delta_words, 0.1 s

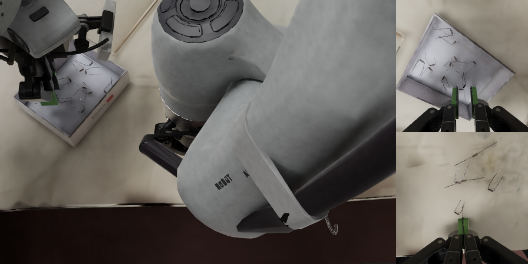R -4 677 240, 0 100 0, 100 0 -4, 1. L -227 656 333, -3 99 -14, 4 -14 -99, 21. Camera 689, -2 93 38, 100 2 0

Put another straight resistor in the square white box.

R right 2 up 14 near 1 tipaway 0 close 1 L right 2 up 12 near 1 open 1
